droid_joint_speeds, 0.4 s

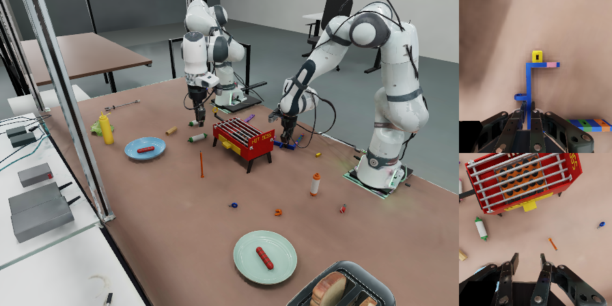R joints 21 38 31 -74 -20 105 -104, 525 -36 237, -1 -3 -100, 37 93 -3, 43. L joints -37 17 -35 -147 26 159 -27, 94 99 20, 0 0 -100, -93 -36 -1, 8. Camera 1126 908 806, -53 -65 -55, -78 63 0

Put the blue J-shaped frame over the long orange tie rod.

[-0.06, 0.02, -0.01, 0.06, 0.31, -0.25, 0.45, 0.50, 0.00, 0.00, 0.00, 0.00, 0.00, 0.00, 0.00, 1.00]
